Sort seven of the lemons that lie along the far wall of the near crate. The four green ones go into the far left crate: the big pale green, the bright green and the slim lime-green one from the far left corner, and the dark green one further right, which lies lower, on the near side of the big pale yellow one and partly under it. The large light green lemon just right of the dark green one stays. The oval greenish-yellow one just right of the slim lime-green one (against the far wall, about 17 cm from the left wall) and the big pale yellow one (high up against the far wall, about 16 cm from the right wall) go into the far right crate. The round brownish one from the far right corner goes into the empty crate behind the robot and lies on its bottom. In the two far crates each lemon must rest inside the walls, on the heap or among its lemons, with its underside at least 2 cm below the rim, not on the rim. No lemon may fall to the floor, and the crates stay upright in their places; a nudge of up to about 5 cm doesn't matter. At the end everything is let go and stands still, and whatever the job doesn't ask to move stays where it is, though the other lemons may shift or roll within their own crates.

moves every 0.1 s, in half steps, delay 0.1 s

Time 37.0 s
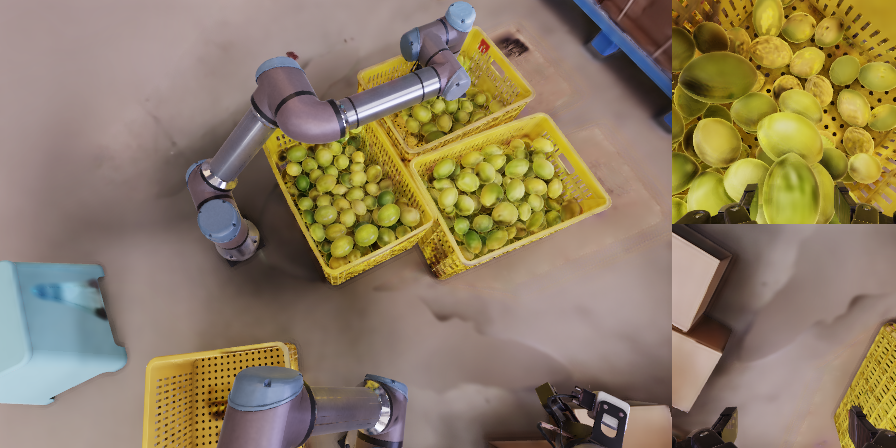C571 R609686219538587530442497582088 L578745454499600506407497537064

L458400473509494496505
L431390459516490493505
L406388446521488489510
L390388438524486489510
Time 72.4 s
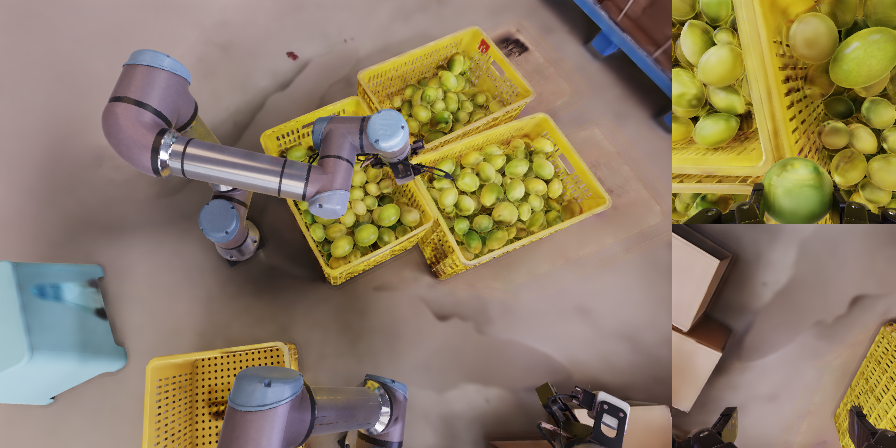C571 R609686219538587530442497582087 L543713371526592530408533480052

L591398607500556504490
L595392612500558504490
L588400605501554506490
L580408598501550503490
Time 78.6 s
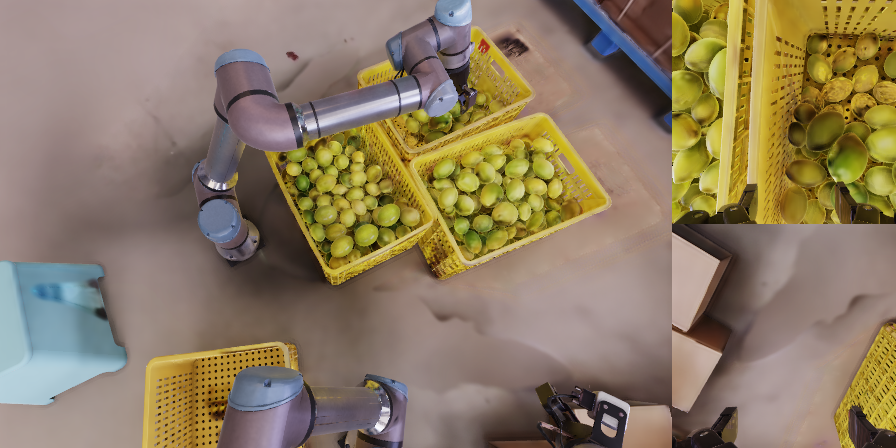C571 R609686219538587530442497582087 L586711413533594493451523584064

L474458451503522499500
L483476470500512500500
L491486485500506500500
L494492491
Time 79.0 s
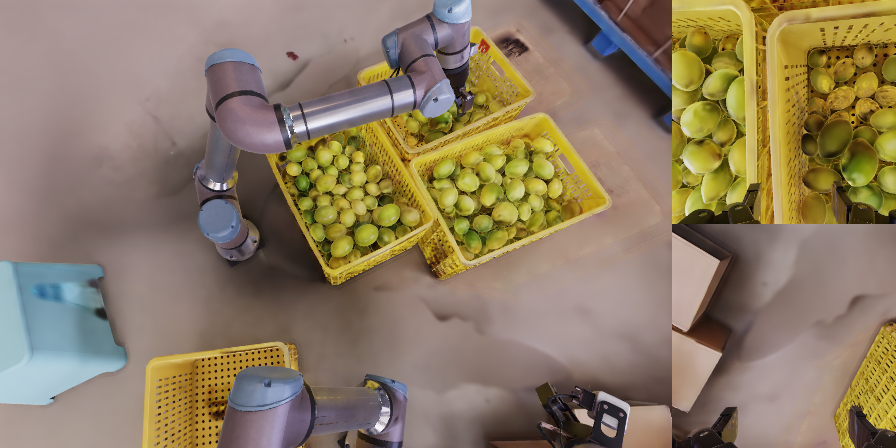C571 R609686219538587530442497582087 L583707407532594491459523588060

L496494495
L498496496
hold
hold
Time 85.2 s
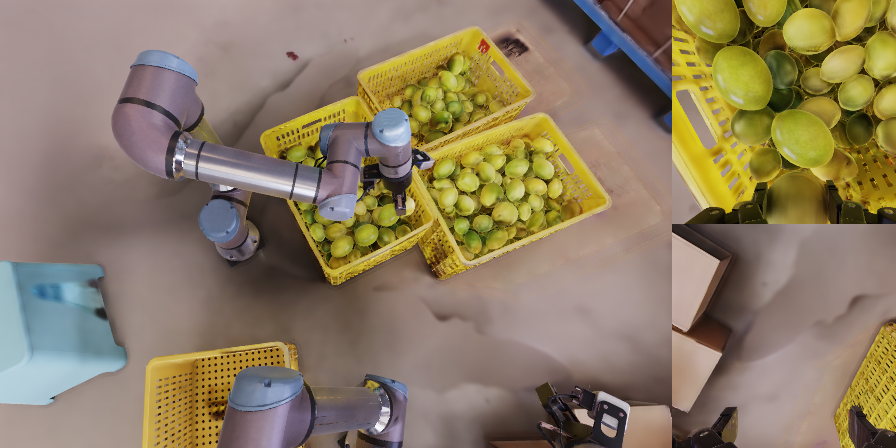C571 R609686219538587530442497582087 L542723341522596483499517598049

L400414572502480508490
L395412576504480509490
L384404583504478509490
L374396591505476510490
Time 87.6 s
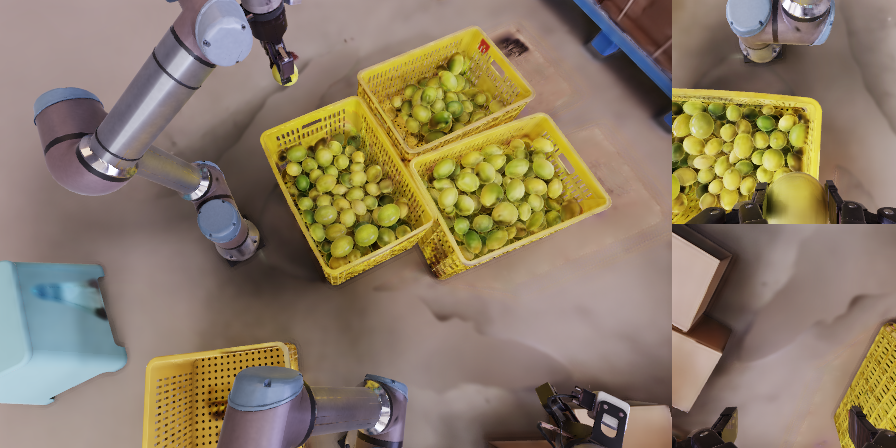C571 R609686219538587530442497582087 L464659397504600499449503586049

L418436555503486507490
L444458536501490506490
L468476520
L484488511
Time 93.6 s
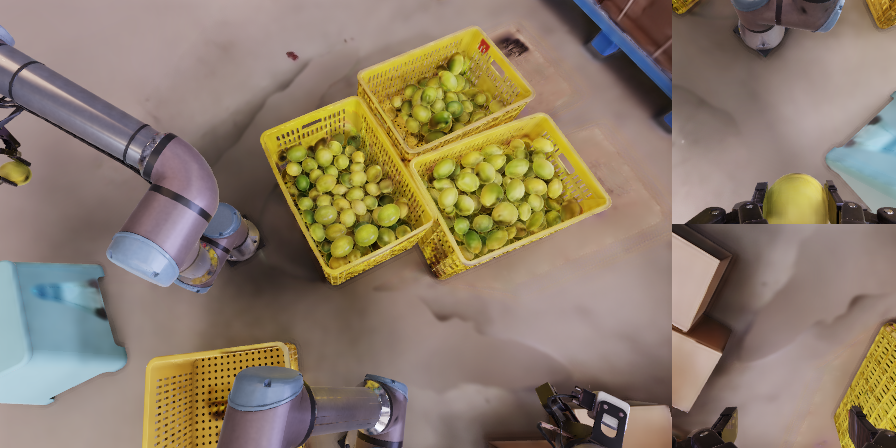C571 R609686219538587530442497582087 L318675336503600498477499403048

L503550254495416490490
L526554233493408489490
L528542291496428491490
L550546281495426490490
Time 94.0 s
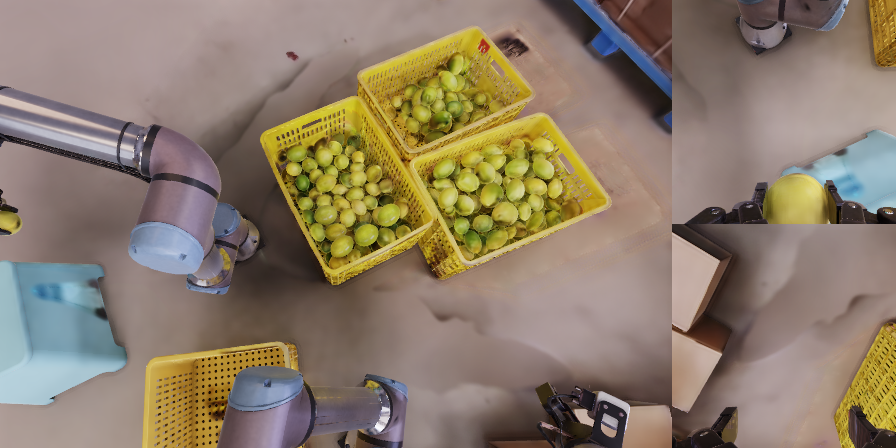C571 R609686219538587530442497582087 L317681307507600497510496401048

L575548271497420489490
L608556249497412486490
L593546299497428489490
L623548294499424487490
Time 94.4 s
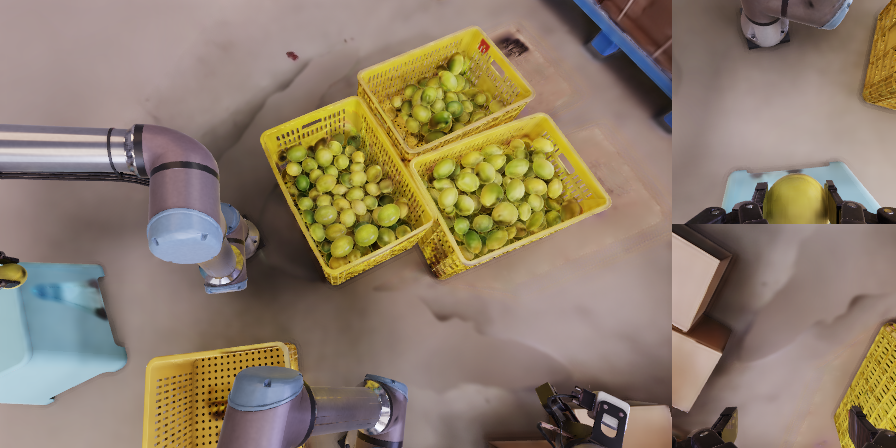C571 R609686219538587530442497582087 L325686280513599499542494409048

L650552292500418488490
L626542338501436491490
L656546331502428489490
L685550333503424488490
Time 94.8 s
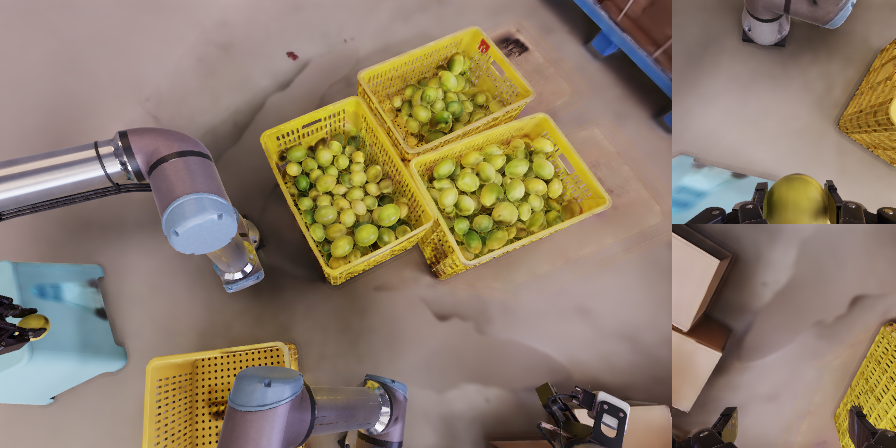C571 R609686219538587530442497582087 L342693253517598504570491429048

L653540369502438489490
L681544370502432489490
L702548379502428489490
L727552383505424489490
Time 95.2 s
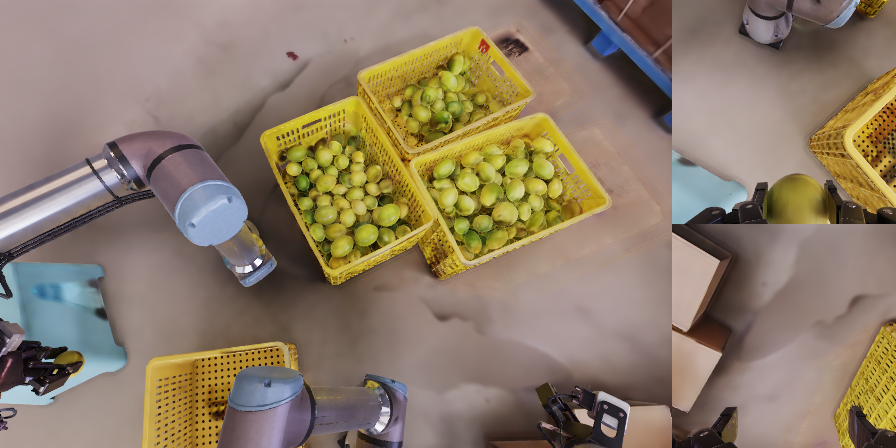C571 R609686219538587530442497582087 L360697238520598509585488448048

L683542412504440490490
L692542424505440492490
L691540441505440492490
L697540449505440492490
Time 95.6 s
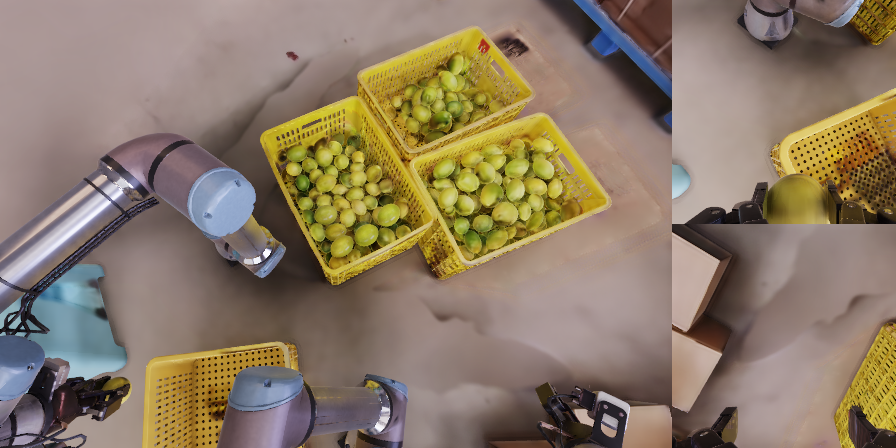C571 R609686219538587530442497582087 L387703225520597517596485476048

L694540462504442493490
L675536473504448493490
L644530485503458495490
L605522491502470497490
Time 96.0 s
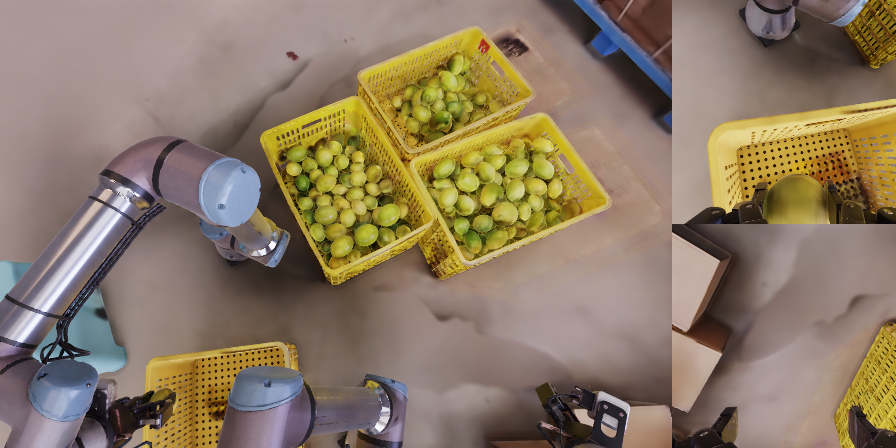C571 R609686219538587530442497582087 L407707220518596523598482497048

L567516495502480497490
L537510497501488498490
L519506500501494498490
L507504500
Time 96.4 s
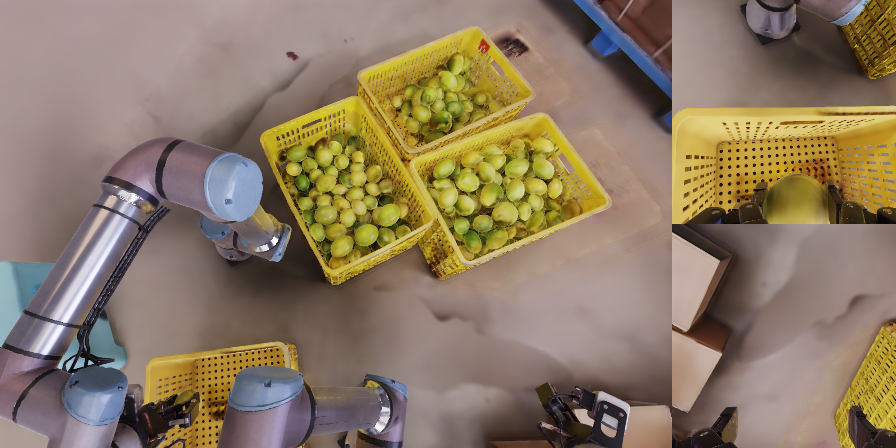C571 R609686219538587530442497582087 L418709220517595525598481507048

L503502499
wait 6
L500514496
L501554484
L504614472
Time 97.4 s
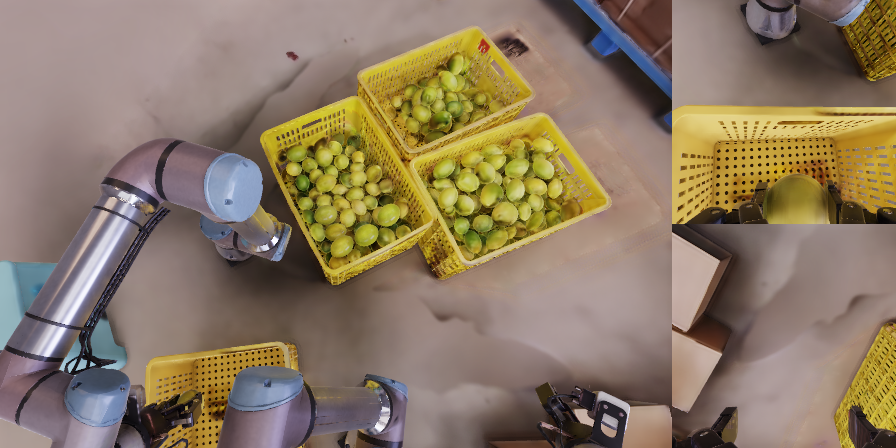C571 R609686219538587530442497582087 L418710219517595526598481507048

L510680466502502501490
L516736470
L525774483
L523720493
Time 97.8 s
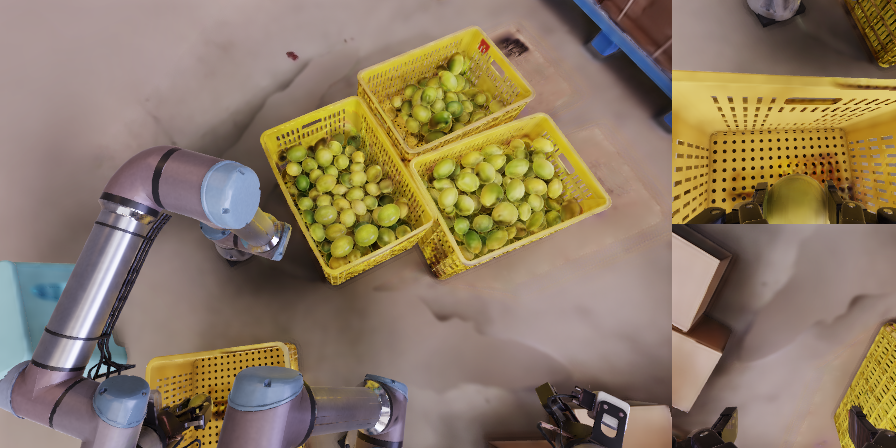C571 R609686219538587530442497582087 L419728215517595526598481507048

L529722511
L531710526
L531696536502502501490
L527660536
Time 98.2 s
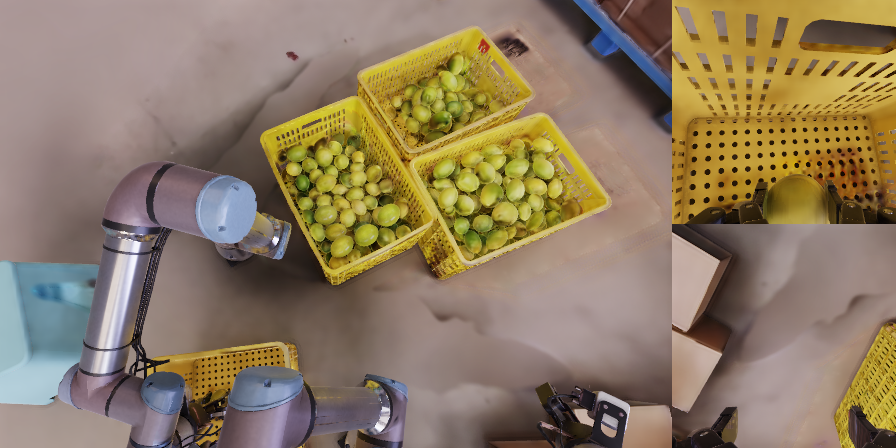C571 R609686219538587530442497582087 L422759216517595526598481506048

L520610529
L513566520
L507536511
L506518506
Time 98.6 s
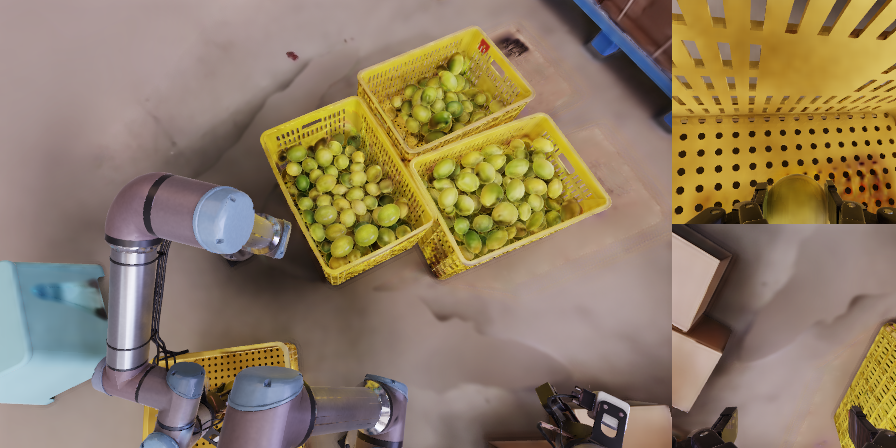C571 R609686219538587530442497582087 L425772219517595526598481506048

L502508504
hold
L500496500
L499494497
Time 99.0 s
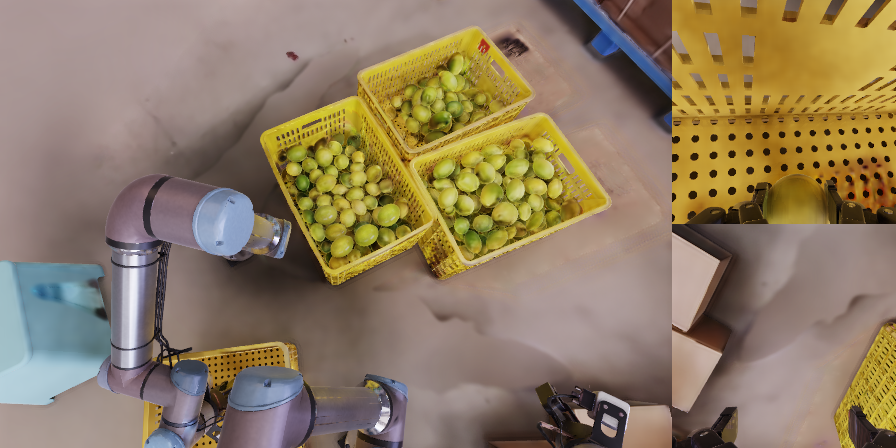C571 R609686219538587530442497582087 L425774220517595527598481506048

L499492497
L499494497
L498494496
L499496497
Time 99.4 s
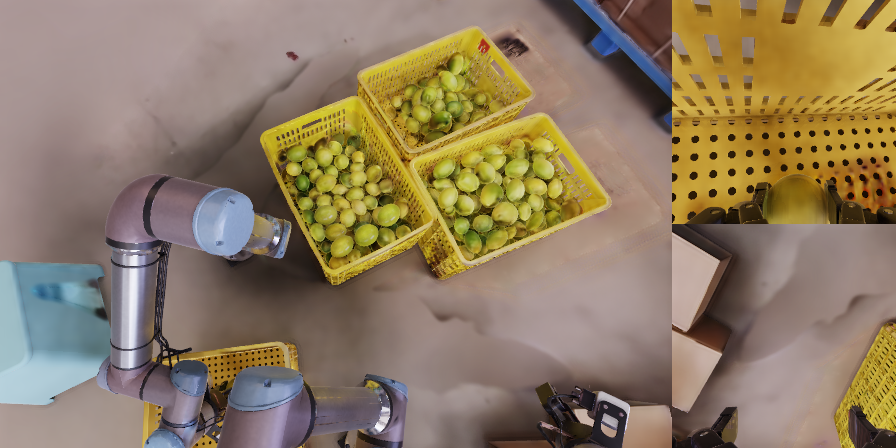C571 R609686219538587530442497582087 L425773220517595527598481505048

hold
hold
hold
hold
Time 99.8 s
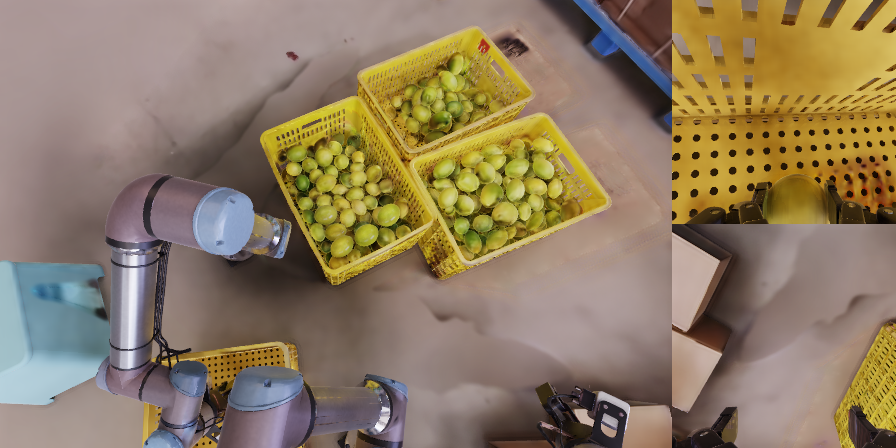C571 R609686219538587530442497582087 L425773219517595527598481506048

hold
L499512502
L499524502
L499532502
L501538503
L501536503
L501532503
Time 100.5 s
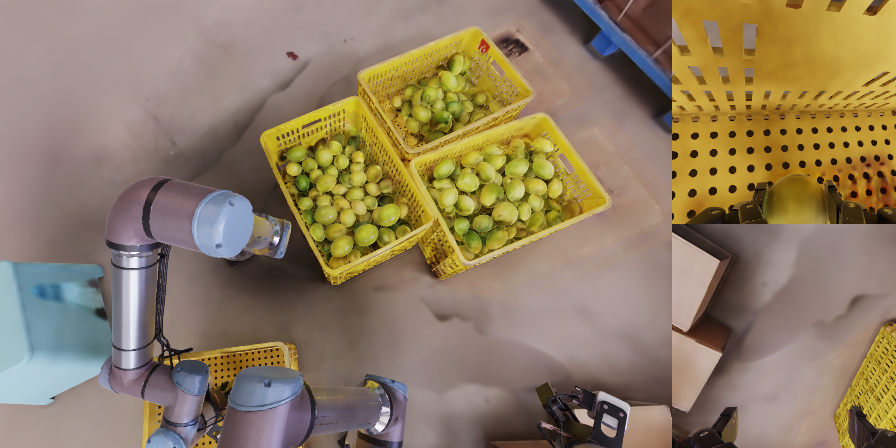C571 R609686219538587530442497582087 L425776219516595526598481506048

L501524503500500500519
L501518503500500500519
L501510503500500500519
L499506502501500498519
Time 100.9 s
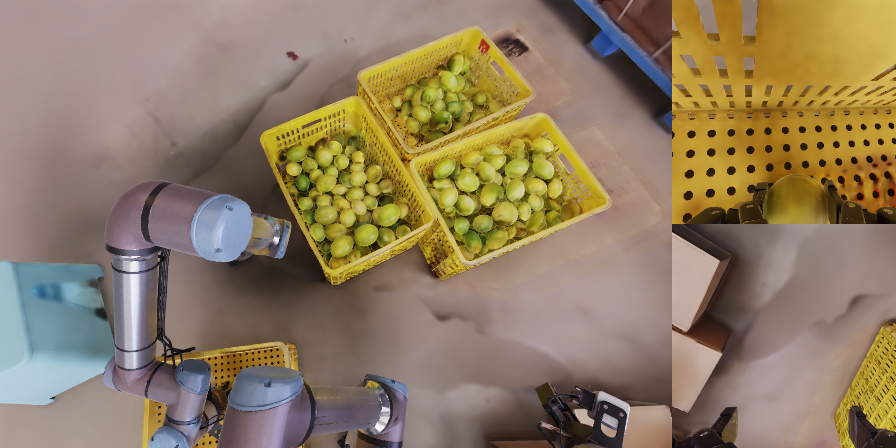C571 R609686219538587530442497582087 L425778219516595526598482506048

L498486499501500498517
L495470497
L493438493
L489412491
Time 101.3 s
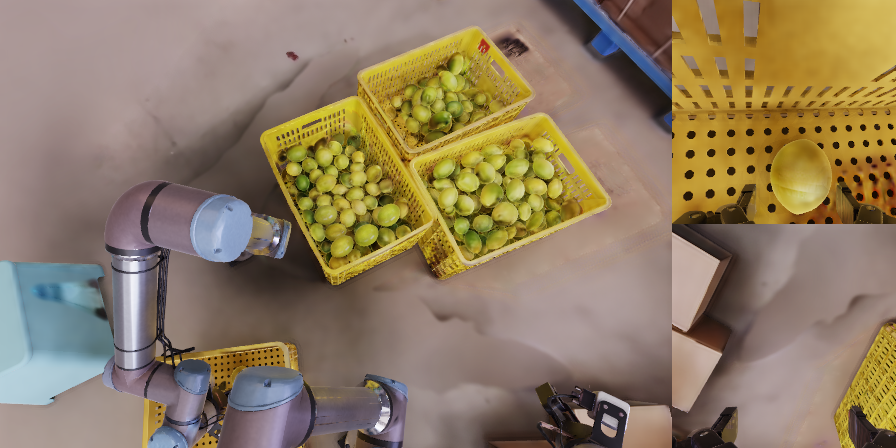C571 R609686219538587530442497582087 L425777219517595526598481506067

L489382495
L488360500
L490342505
L489332507
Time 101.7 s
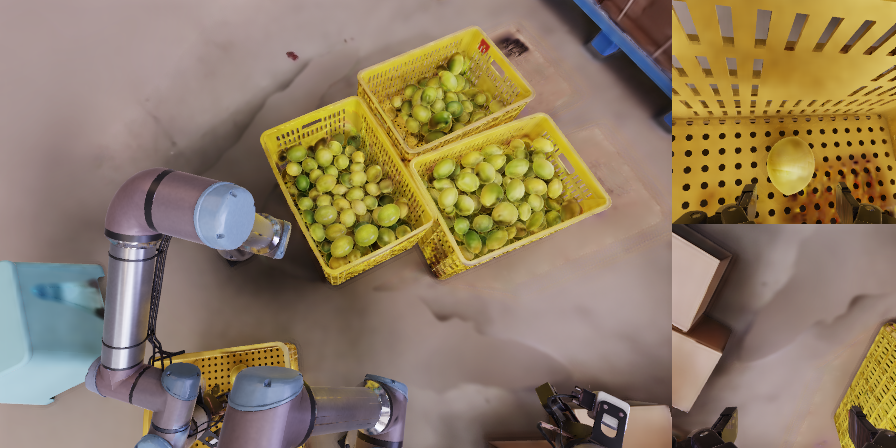C571 R609686219538587530442497582087 L424764218517595526598481506066

L488326511
L488322511
L487322513
L489320514
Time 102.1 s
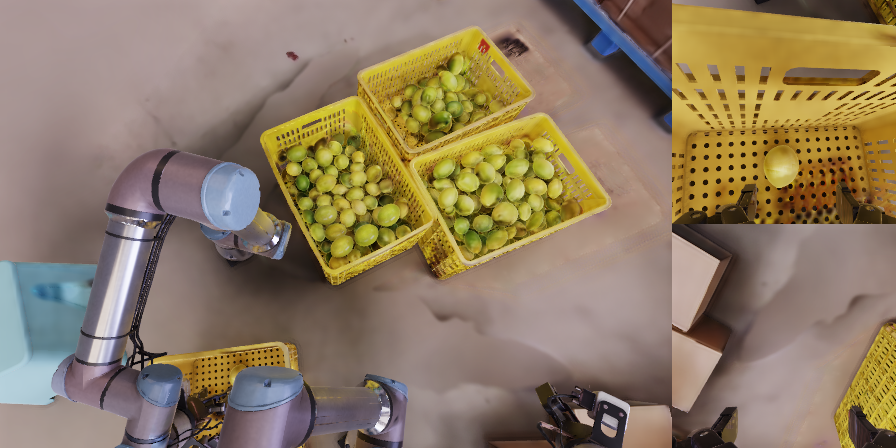C571 R609686219538587530442497582087 L423744219517595526598481506066

L490336512
L490350512
L492392509
L494430506
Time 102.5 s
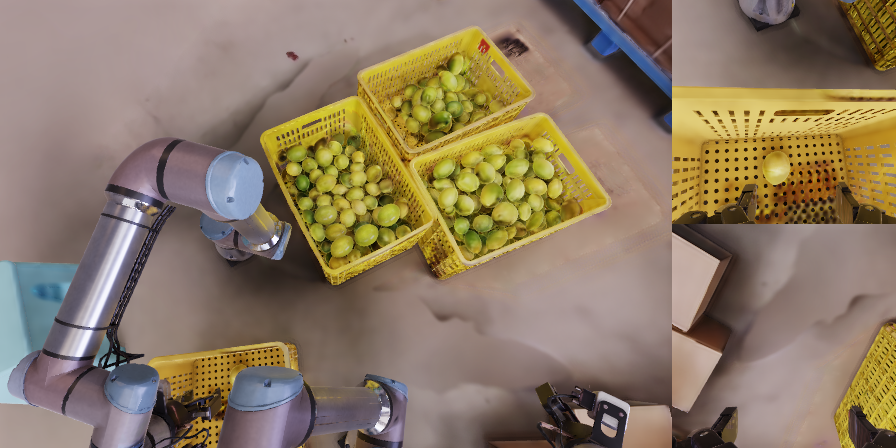C571 R609686219538587530442497582087 L421722221517595526598481506066

L497460505
L498480503
L499492502
hold
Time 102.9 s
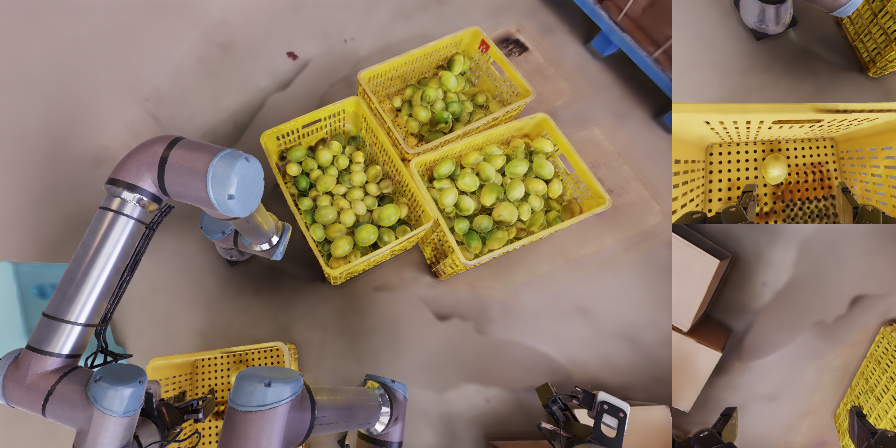C571 R609686219538587530442497582087 L421716221517595526598481506066

L500506500
L500508500
L500508500
L500508500
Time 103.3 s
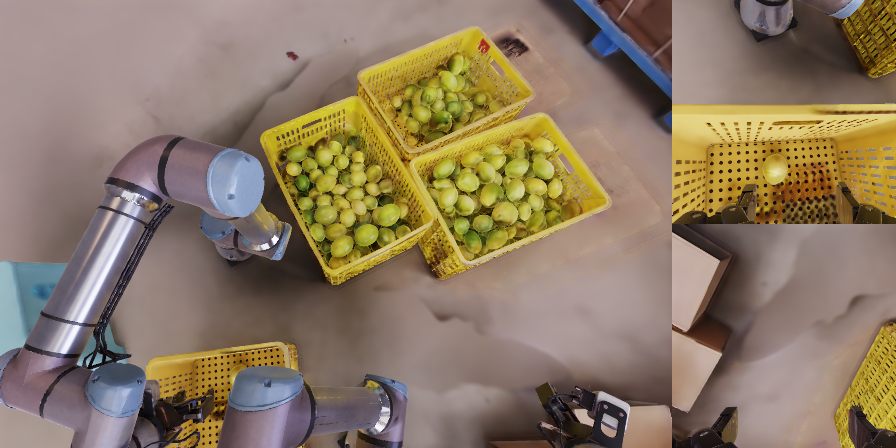C571 R609686219538587530442497582087 L421716221517595526598481506066

L500506500
hold
hold
hold
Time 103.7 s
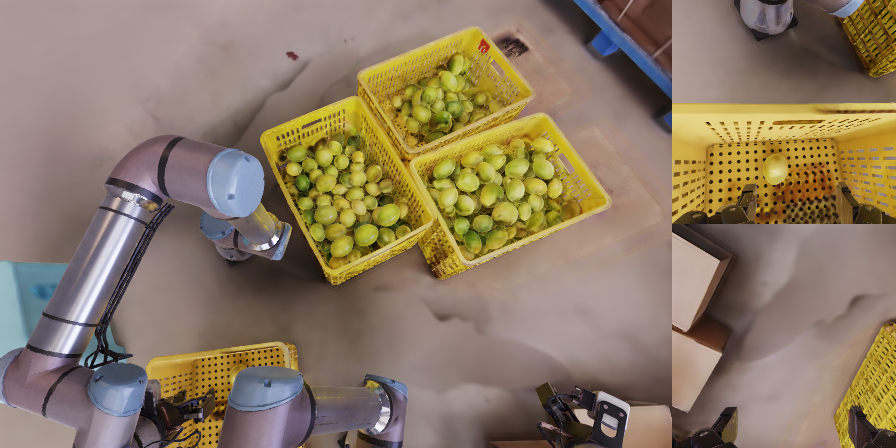C571 R609686219538587530442497582087 L421717221517595526598481506066

hold
hold
hold
hold
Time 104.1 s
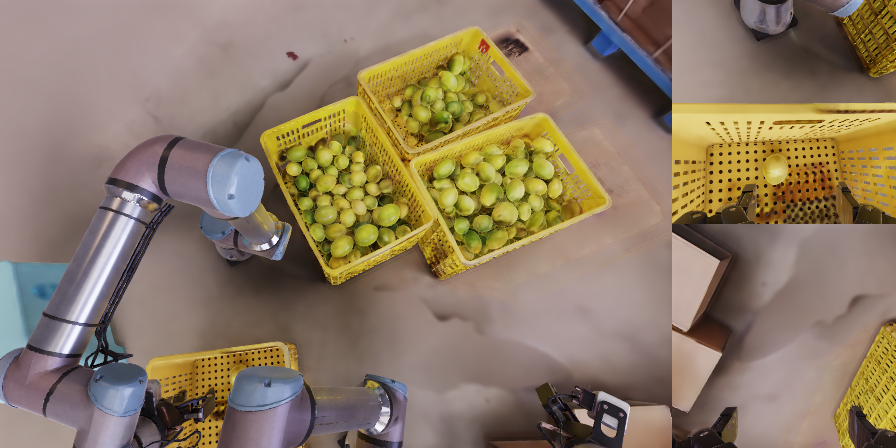C571 R609686219538587530442497582087 L421717221517595526598481506066

hold
hold
hold
hold
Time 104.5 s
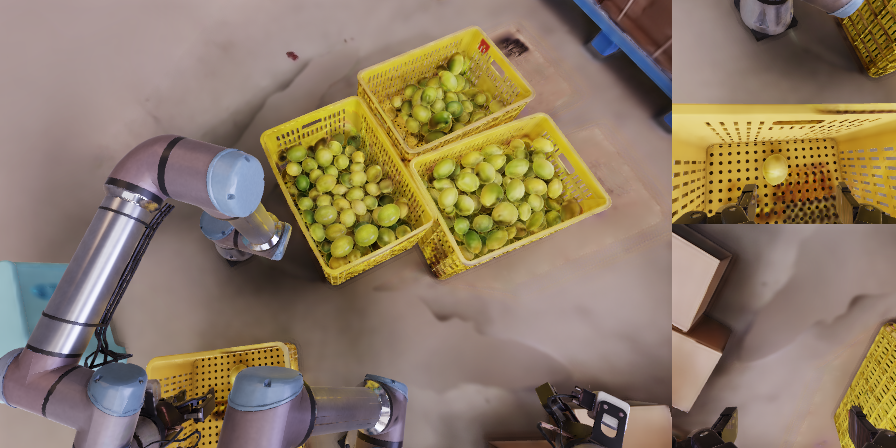C571 R609686219538587530442497582087 L421717221517595526598481506066

hold
hold
hold
hold
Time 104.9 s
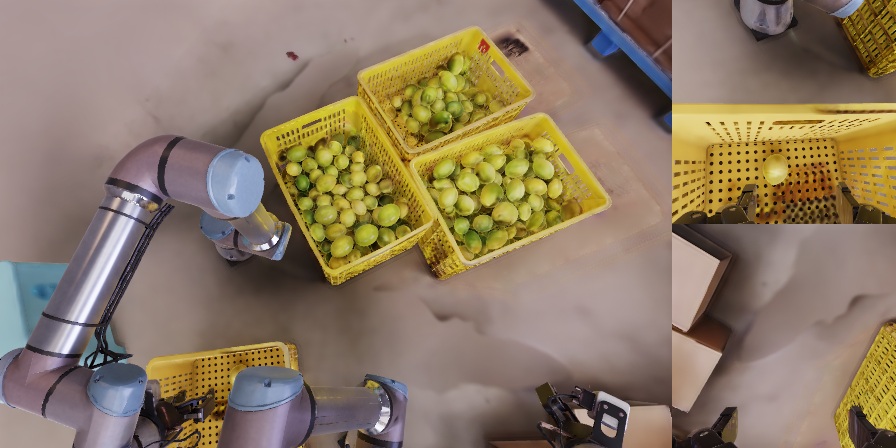C571 R609686219538587530442497582087 L421717221517595526598481506066

done
